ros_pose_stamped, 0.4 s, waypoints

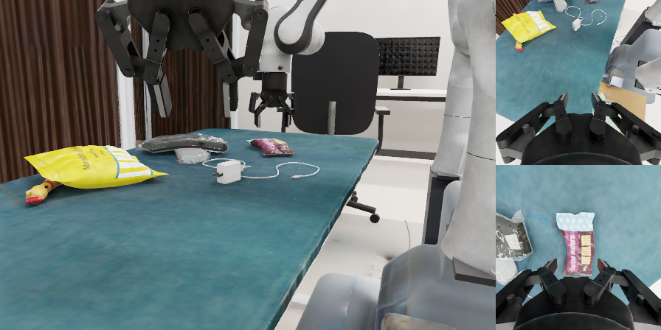R 513 -294 83, 2 1 -100, -79 -61 -2, 85. L 313 507 218, 16 -46 -88, -94 -34 1, 51. Camera 124 833 244, 37 -90 -23, -92 -39 0
right_pose: {position: {x: 0.5130, y: -0.2942, z: 0.0834}, orientation: {x: -0.898, y: 0.439, z: -0.006, w: 0.007}}
right_gripper: {position: 0.0849}
left_pose: {position: {x: 0.3135, y: 0.5067, z: 0.2180}, orientation: {x: 0.793, y: -0.555, z: 0.202, w: 0.147}}
left_gripper: {position: 0.0505}

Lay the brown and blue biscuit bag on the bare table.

right_pose: {position: {x: 0.5106, y: -0.2987, z: 0.0836}, orientation: {x: -0.898, y: 0.439, z: 0.002, w: -0.002}}
right_gripper: {position: 0.0850}
left_pose: {position: {x: 0.3092, y: 0.5153, z: 0.2215}, orientation: {x: 0.799, y: -0.549, z: 0.201, w: 0.142}}
